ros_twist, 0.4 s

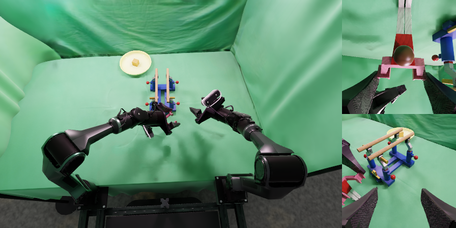R 327 -180 153, 65 57 -51, 66 -75 0, 69. L 286 -67 114, 30 -75 -60, 92 38 -2, 75. Camera -89 -36 883, 45 -2 -89, -3 -100 1

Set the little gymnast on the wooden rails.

right_twist: {linear: {x: 0.000, y: 0.000, z: 0.000}, angular: {x: 0.00, y: 0.00, z: 0.00}}
right_gripper: {position: 0.070}
left_twist: {linear: {x: 0.004, y: -0.023, z: 0.007}, angular: {x: -0.03, y: 0.00, z: 0.02}}
left_gripper: {position: 0.064}
